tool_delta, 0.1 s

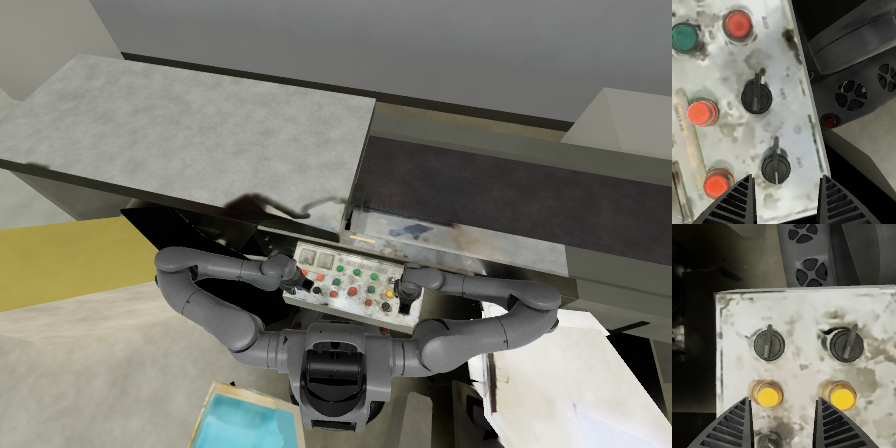R 274 1266 407, 12 98 14, -96 8 27, 48. L -172 1271 457, 2 99 14, -46 13 -88, 48. Camera 1354, -1 86 51, 100 1 0

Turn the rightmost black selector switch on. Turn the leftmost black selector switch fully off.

R496503496500501495502 L496494494502499504501
